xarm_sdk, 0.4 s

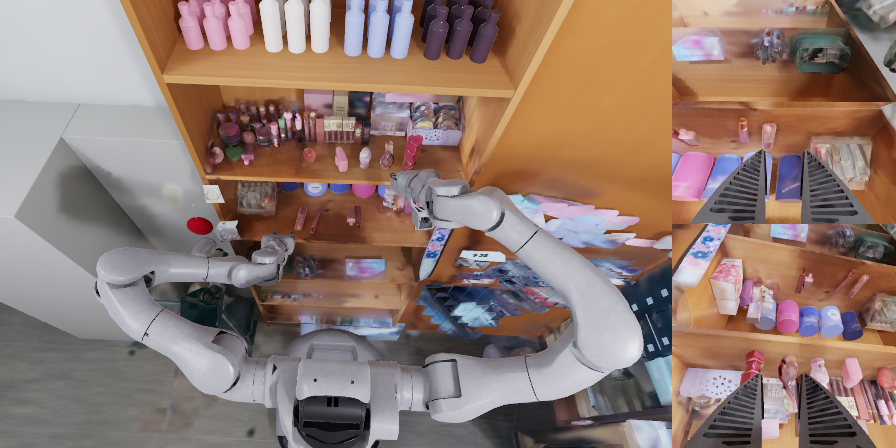R 539 -166 466, 74 12 -66, -17 99 -2, 44. L 527 194 123, 71 0 -70, 0 100 0, 44. Camera -119 4 1270, 52 1 -85, 4 -100 2
right.set_servo_cartesian([538.8, -165.7, 466.0, -178.6, 48.4, -169.1])
right.set_gripper_position(312)
left.set_servo_cartesian([526.8, 193.6, 123.0, 179.7, 45.2, 179.8])
left.set_gripper_position(309)

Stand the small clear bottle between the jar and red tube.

right.set_servo_cartesian([489.8, -161.3, 473.1, -178.6, 49.0, -167.1])
right.set_gripper_position(318)
left.set_servo_cartesian([526.9, 193.7, 123.1, 179.8, 45.2, 179.8])
left.set_gripper_position(316)
